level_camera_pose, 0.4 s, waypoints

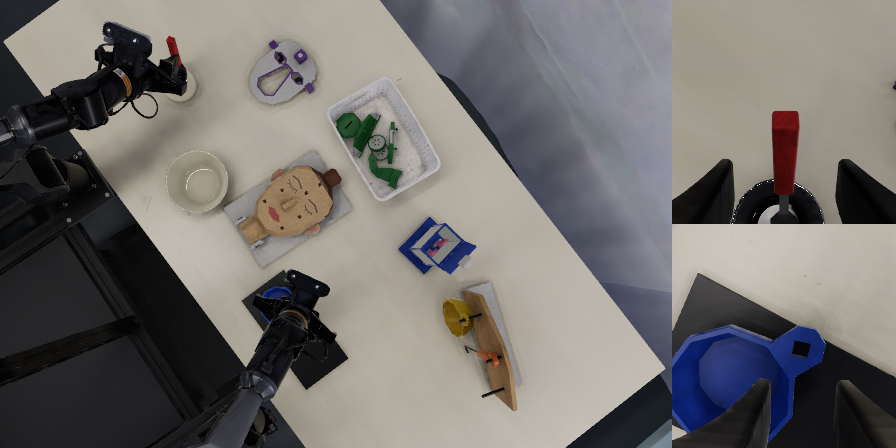R -71 1097 -121, 3 100 8, 90 1 -44, 28. L -318 1004 355, 26 72 64, 92 1 -38, 44. Camera 1175, 0 100 4, 100 0 0
R482774220503600508590501456028 L420751339526572564592501462044

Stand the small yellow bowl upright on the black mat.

R497778230520593532591495458028 L420749339527571565592500462045
